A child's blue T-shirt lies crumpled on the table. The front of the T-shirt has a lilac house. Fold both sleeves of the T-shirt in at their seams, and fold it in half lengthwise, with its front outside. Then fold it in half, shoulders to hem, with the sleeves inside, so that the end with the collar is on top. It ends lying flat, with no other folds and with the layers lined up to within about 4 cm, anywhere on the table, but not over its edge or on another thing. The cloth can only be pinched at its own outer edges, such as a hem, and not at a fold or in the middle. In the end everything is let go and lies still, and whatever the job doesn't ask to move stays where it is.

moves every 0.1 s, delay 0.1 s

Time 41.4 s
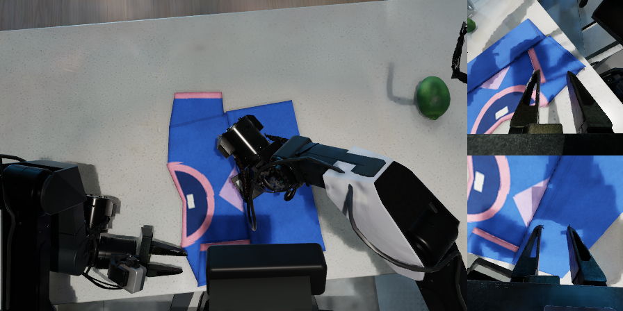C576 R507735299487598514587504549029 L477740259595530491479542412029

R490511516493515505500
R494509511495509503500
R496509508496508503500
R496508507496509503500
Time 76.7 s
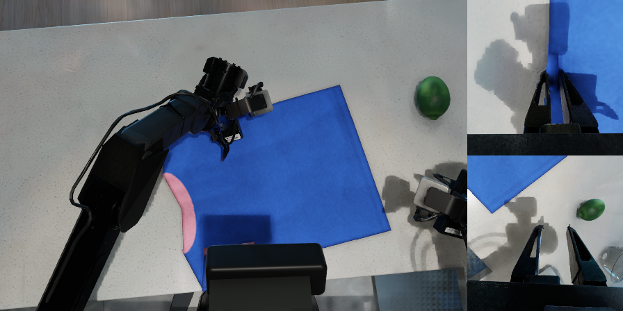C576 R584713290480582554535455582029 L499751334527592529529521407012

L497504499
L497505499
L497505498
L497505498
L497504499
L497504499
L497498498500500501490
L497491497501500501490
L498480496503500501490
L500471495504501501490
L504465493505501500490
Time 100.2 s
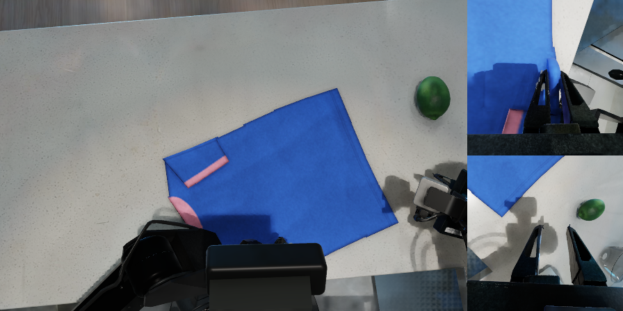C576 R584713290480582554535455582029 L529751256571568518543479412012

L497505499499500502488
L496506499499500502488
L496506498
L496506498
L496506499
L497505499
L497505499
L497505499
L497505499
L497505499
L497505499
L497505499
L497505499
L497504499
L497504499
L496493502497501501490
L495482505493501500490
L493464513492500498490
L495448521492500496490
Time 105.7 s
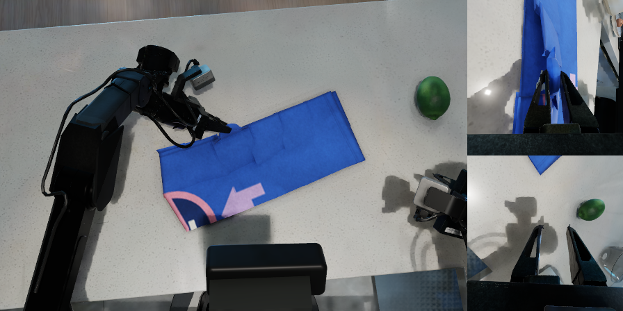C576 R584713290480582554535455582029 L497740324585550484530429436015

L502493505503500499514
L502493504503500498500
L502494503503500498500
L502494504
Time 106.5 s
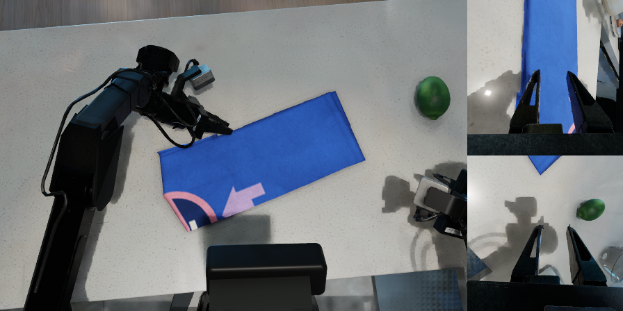C576 R584713290480582554535455582029 L497740324586549485529429436029

L502493505
L501493504
L501493504
L502493505
L502493505
L502493504
L501493504
L502493505
L502493505
L502493504
L501493504
L501494504
L494481506
L487468507
L485464509503500499500
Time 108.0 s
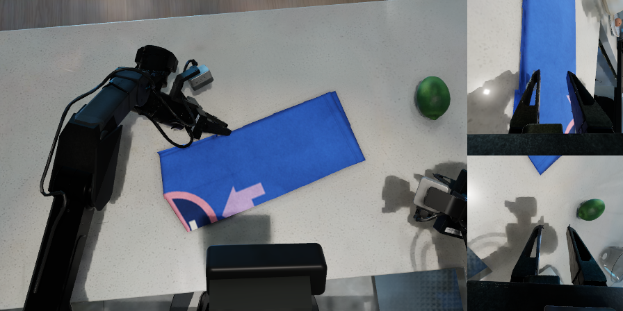C576 R584713290480582554535455582029 L495737323585549483529428437029

R488503500498503501500 L486469505505497501500
R476506500497505502500 L486477499506495503500
R463507498497502503500 L482480491505495505500
R460508498496502503500 L480480492506494505500
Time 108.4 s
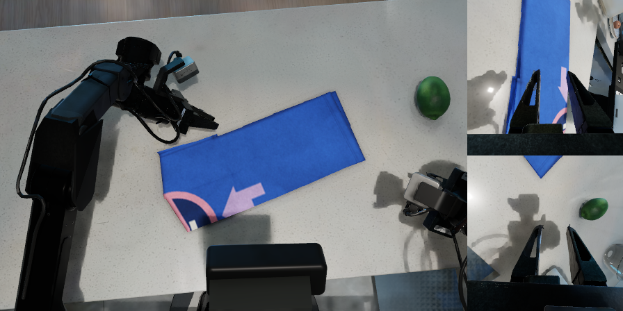C576 R578714291483583553542457580029 L489729323584554490535432435029

R458509497495503504500 L480482491506493505500
R472507498497500502500 L488486494504496502500
R472506499497500502500 L487487494504496502500
R468507499497504503500 L481490493506495505500
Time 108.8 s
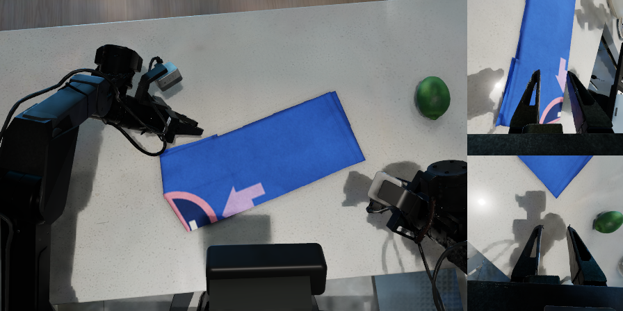C576 R566717290483585550548463580029 L482726319581559498544437436029

R459508498496503503500 L476488489506494506500
R471507498497501502500 L484486495505495503500
R470506499497501502500 L484488494505495503500
R467507498496504502500 L479491491506494505500
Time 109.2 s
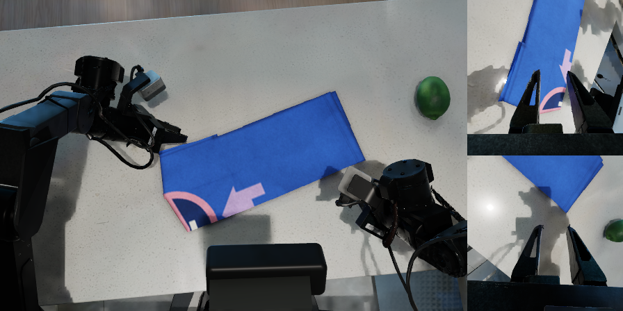C576 R555719290483586547555468578029 L475724315576565506553443437029

R460509497495503503500 L475491487505493506500
R471507498497501502500 L483489493505495504500
R472507498497502502500 L483490493506495504500
R467508498496505502500 L479491492506494505500
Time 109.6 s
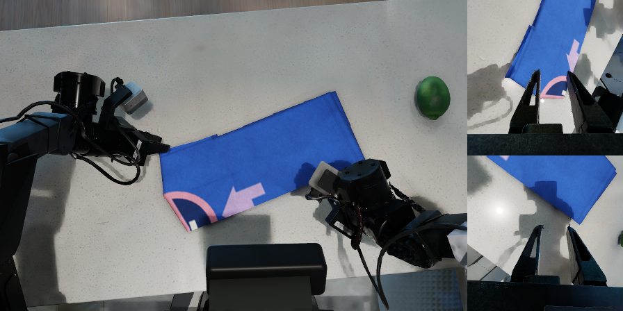C576 R543722289482588544560475576029 L466722311570570514562450440029

R461508498496504503500 L475491488505493506500
R471507498497501502500 L483490494506496504500
R472507498497502501500 L483490493506496504500
R468508498496505502500 L478491492506494505500
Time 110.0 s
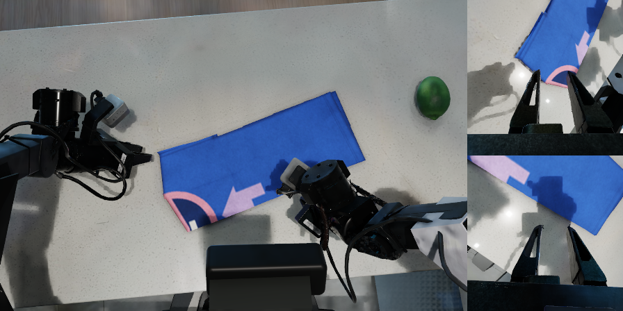C576 R531725289482590541566480573029 L458721306563575521571457444029

R461509497496504503500 L474491489506493506500
R473507498497502501500 L483490494506495504500
R472506498497502501500 L483491494505495504500
R467507499496504502500 L479491492506495505500
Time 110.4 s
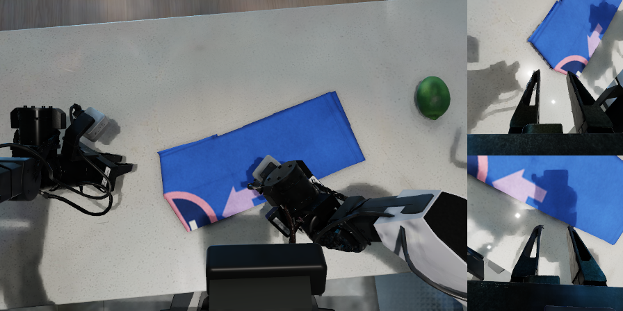C576 R519727288482591537571486569029 L450720301555579528578465448029

R460508498496504503500 L474491489506493506500
R473508498497503502500 L482491494506495505500
R473507498498503502500 L483491493506496505500
R468508498497504502500 L479491492506495506500
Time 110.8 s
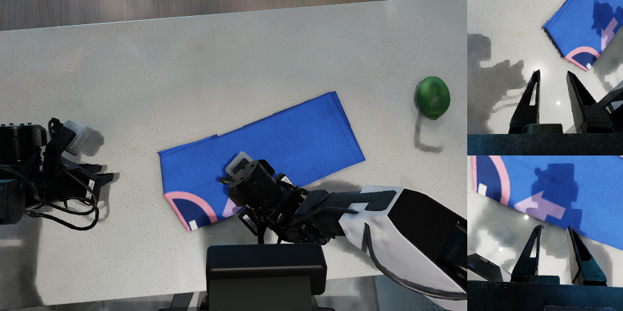C576 R508730288481592533576492565029 L441719297546581535584473453029

R460507498496504503500 L474491489506493506500
R472508497497502501500 L482491494506495504500
R472507498497503502500 L482492493506495505500
R468508497496505503500 L479491492506495506500
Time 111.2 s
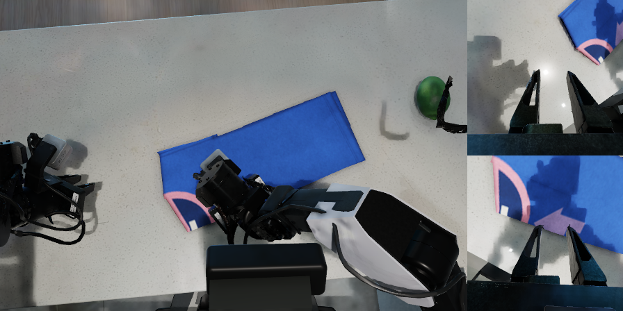C576 R496733287480593530580497560029 L433718292537583542589480459029

R461508498496505503500 L475491489506494507500
R472508496497502501500 L482492495506495505500
R473509497497502502500 L484492495505496505500
R473510497497504502500 L483492494505496505500
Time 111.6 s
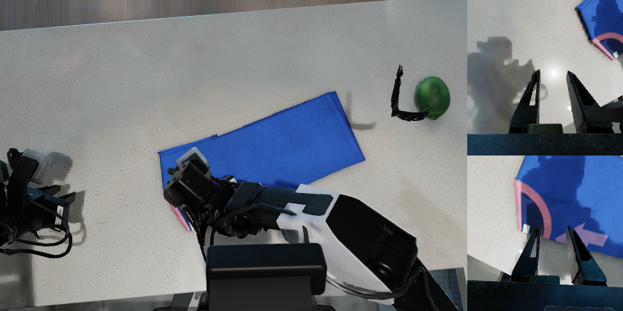C576 R485736287480594527583502555029 L425717288528584547593488465029

R472508499498504503500 L483492494505496505500
R477510496497502502500 L486493496505497504500
R483507497 L489494498505497503500
R487506499499501501500 L491494499504498503500
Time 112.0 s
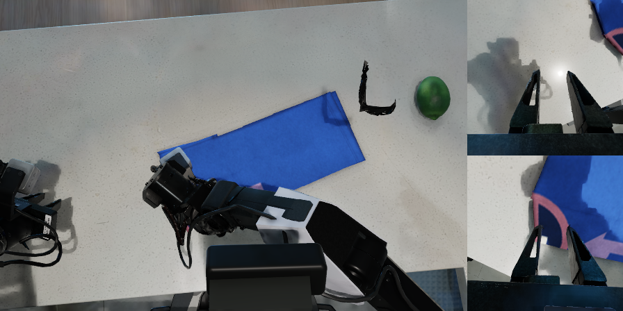C576 R475738287477594526586507551029 L419716285521584550595494470029

R489505498499502501500 L492494499504499503500
R490506498 L493493500504499503500
R491506497499501501500 L494494500504499502500
R492505497 L495494501504499502500
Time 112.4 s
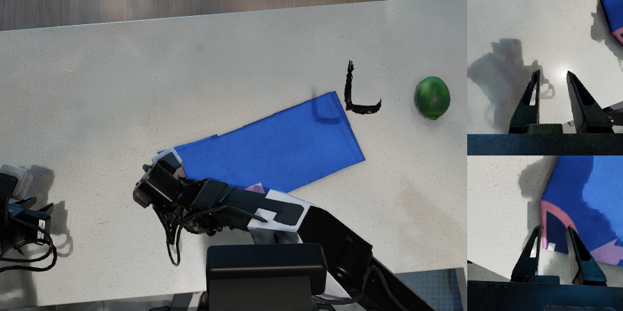C576 R472740287477594526587508549029 L417715283518584552596497472029

R493505497498500501500 L494495500504499502500
R492505498 L494494501504499502500
R495504498 L496494502503500502500
R497502498 L499494503503501502500
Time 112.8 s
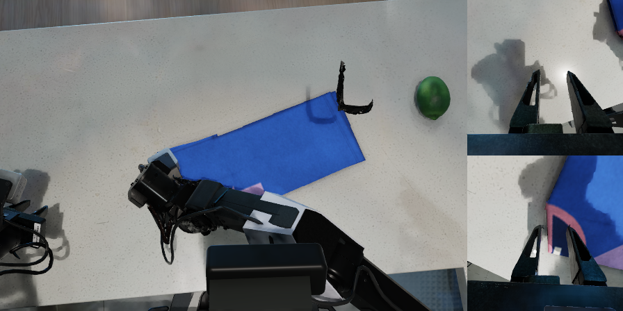C576 R470742287476594524587510548029 L415715282515584553597499474029

R499500498 L500495503503501501500
R499500498 L501495503503501501500
R499500498 L500495504503500501500
R499500498 L500495504503501501500
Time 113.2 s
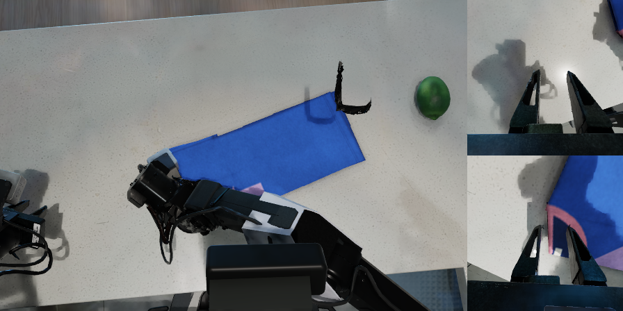C576 R469742287476594524587510548029 L415715282515584553597499474029

R498500498 L500495504503501501500
R498500498 L501495504503501501500
R499500498 L501495504503501501500
R499500498 L500495504503501501500
L500495504503501501500
R499500498 L500495504503501500500
R499500498 L500495504503501500500
R499500498 L500495503503501501500
R499500498 L500495503503501501500
R499501498 L500495504
R499508496 L500495504
R499514494 L500495504
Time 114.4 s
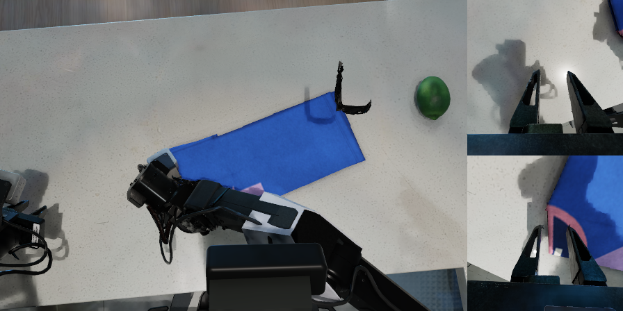C576 R469742287475594525587510548029 L415715282515584553597499474029

R501515494 L500496503
R501514494 L500496503
R500512496 L501496503
R500510497 L501496503
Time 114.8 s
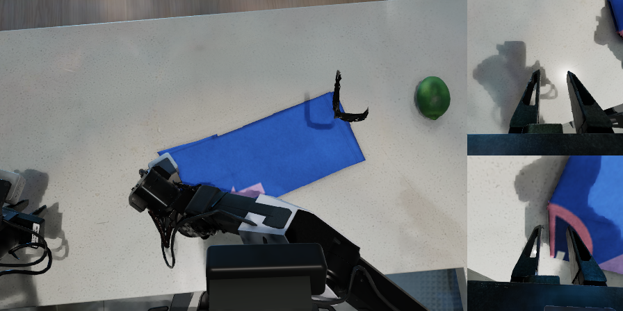C576 R469746286476594525587510548029 L414715282515583553597499474029

R500510497 L501496503
R500509497 L500497502
R500510497 L500497502
R500510497 L500497503
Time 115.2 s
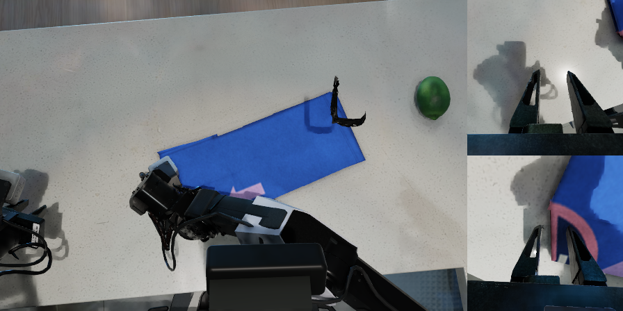C576 R469749285475594525587510548029 L414714282515583553597499474029

R500507498499500500471 L501497503
R500504498499500500471 L501497503
R500502499500500500484 L500497502
R500501499500500500488 L500497502
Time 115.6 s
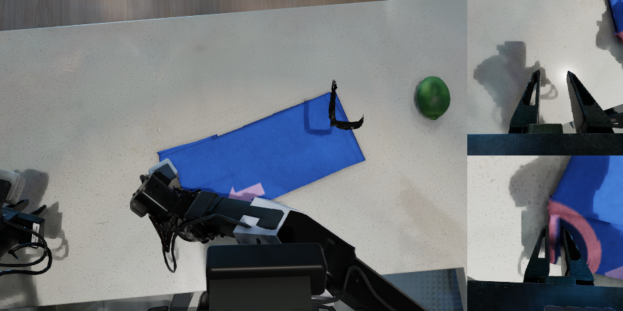C576 R469751285475594524587510548013 L414714282515583554597499474029

R500501499500500500488 L500497502
R500501499500500500488 L501497502
L501497502
L501497502
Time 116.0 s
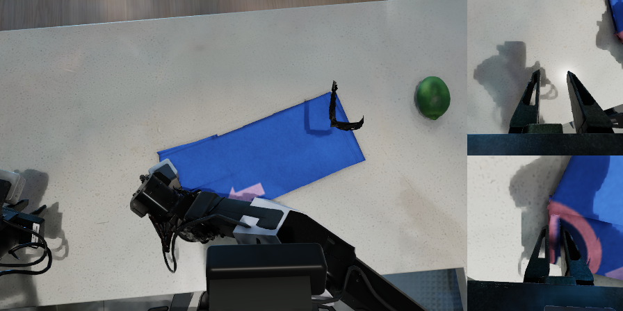C576 R469751285475594524587511548013 L414714282515583554597499474029

L500497502
L500497502
L500498502
L501498502
L501498502
L500498502
L500498501
L500498502
L501498501
L500498502
L500498502
L500498502
R501495500500501503490 L501498501
R502490501500501506490 L501498501
R505482502500501511490 L500498502
R507476505500503515490 L500498502
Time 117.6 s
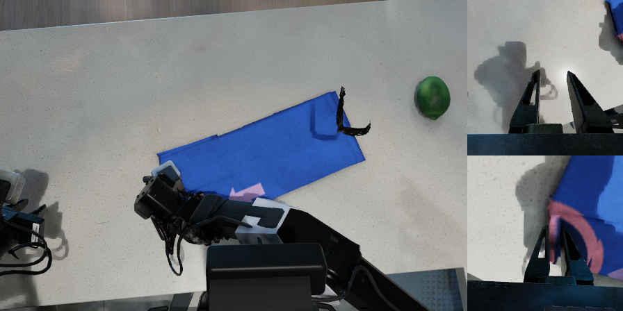C576 R469750283468592523586518548012 L414714283515583554597500474029

R511468509501504515490 L500498501
R513465510502504515490 L500498501
R519463510502504511490 L500498502
R525461512502504507490 L501498502
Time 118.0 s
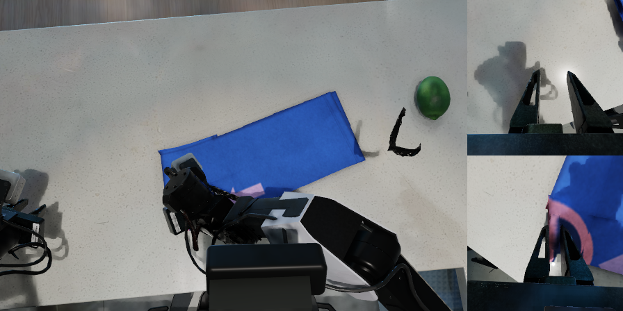C576 R474739286453584526584533544012 L414714283515583554597500474029

R528457514503505505490 L501498502
R530455516503505504490 L500498501
R530456515503505503490
R529457515503505503490 L500498502
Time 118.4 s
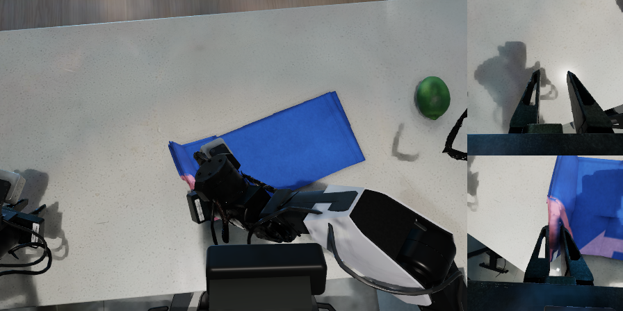C576 R485723291451581532584536540012 L414714283515583554597500474029

R524465511503504502490 L501498502
R519472510502504502490 L501498502
R510485505 L500498501
R504493503 L500498501
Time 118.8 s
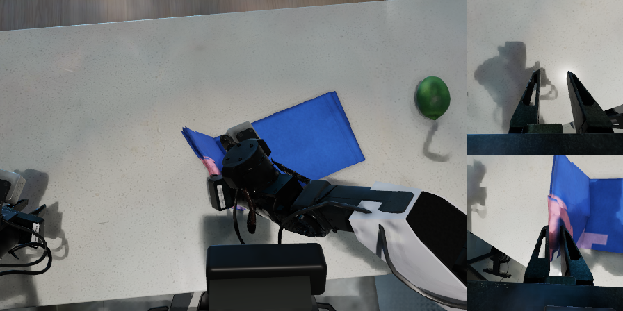C576 R492713294450579536585537537012 L414714283515583554597500474029

R501497502 L500498502
R500498501 L501498502
R500498502 L500498502
R500497502 L500498501
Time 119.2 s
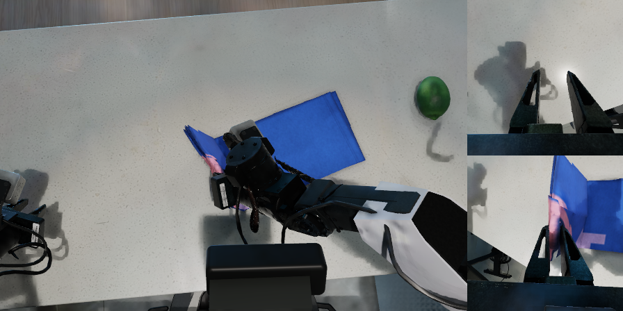C576 R492713294450579536585537537012 L414714283515583554597500474029

R500497502 L500498501
R500497502 L501498502
R500497502 L501498502
R500497502 L500498501
R500498501 L500498501
L500498502
L501498502
L501498502
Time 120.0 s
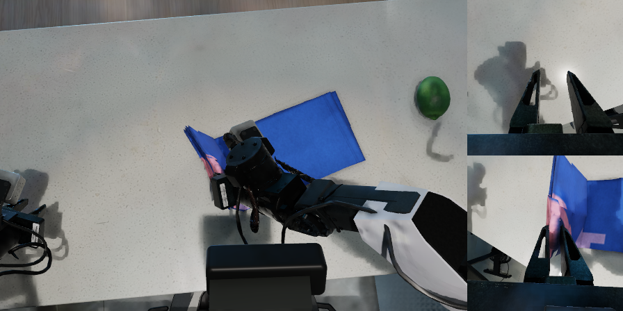C576 R492713294451579535585537537012 L414714283515583554597500474029

L500498502
L500498501
hold
L500499501
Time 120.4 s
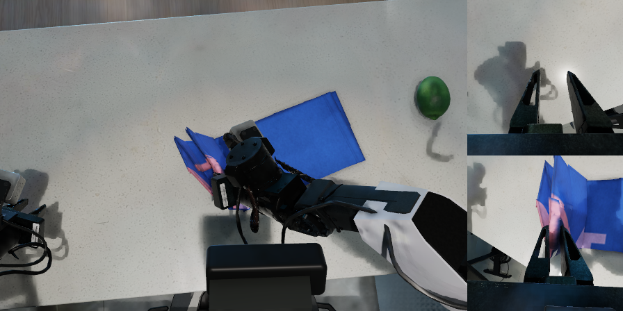C576 R492713294451579535585537537012 L414714283515583554597500474029

L500498502
L501498502
L501498502
L500499501
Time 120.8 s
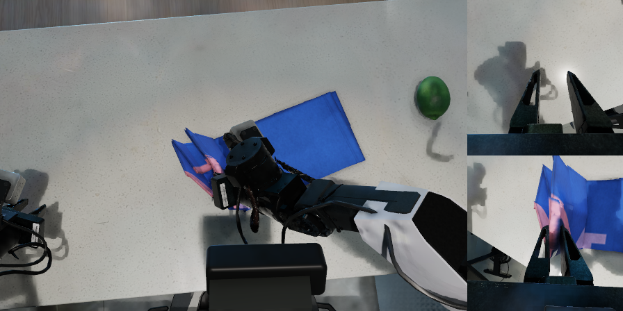C576 R492713294451579535585537537012 L414714283515583554597500474029

L500498501
L500498502
L501498502
R509493504 L500498502
R517487507500501501490 L500499501
R530476513500503503490
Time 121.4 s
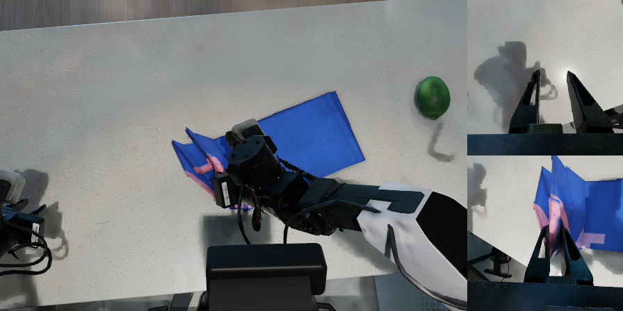C576 R495711295450579536585538536012 L414714283515583554597500474029

R537471514499503503490 L501498501
R539475516499503504490 L501498502
R536480515499502506490 L500498502
R533488512498502505490 L500498502
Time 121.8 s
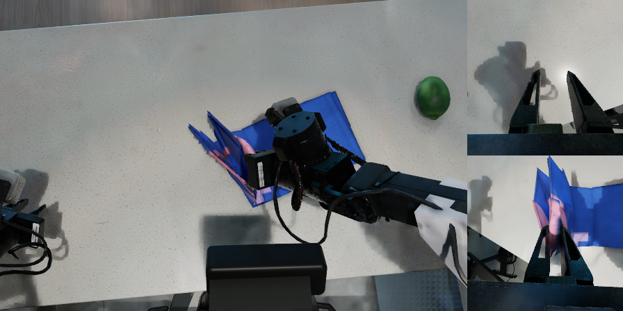C576 R508701301445576536583544533012 L414714283515583554597500474029

R534496512497502506490
R535500513497502508490
R537504514497502508490
R536508514497502508490
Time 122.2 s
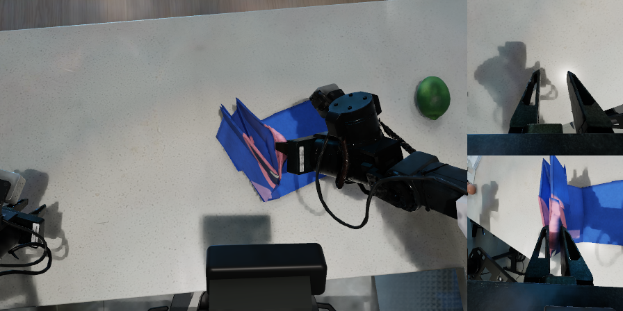C576 R521700305438571532578555530012 L414714283515583554597500474029

R535513514497502507490
R534516513496502506490
R533520513496503507490
R532525512495503507490
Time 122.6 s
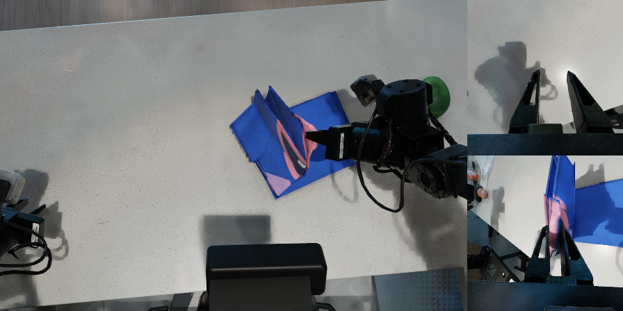C576 R533703310430564531571566526012 L414714283515583554597500474029

R529526510495503505490
R527528509495503506490
R525529509494502507490
R520526506494502504490
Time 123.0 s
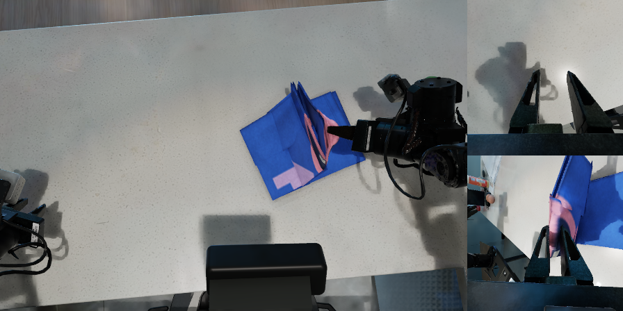C576 R543712313424558528564574520012 L414714283515583554597500474029

R518527506494503505490
R518529507494503507490
R516524506495503505490
R517528505494502505490
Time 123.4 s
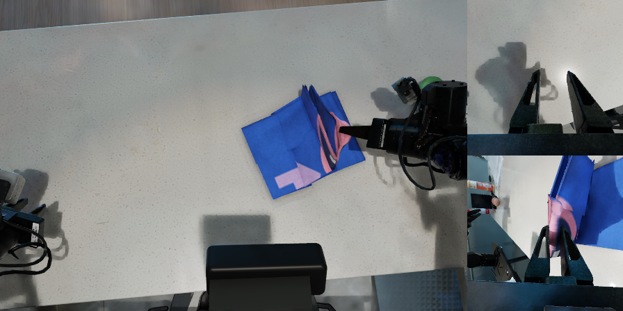C576 R549722315421555527559580511012 L414714283515583554597500474029

R517527506494502507490
R516522507496503505490
R514522505495502504490
R512519504496501504490
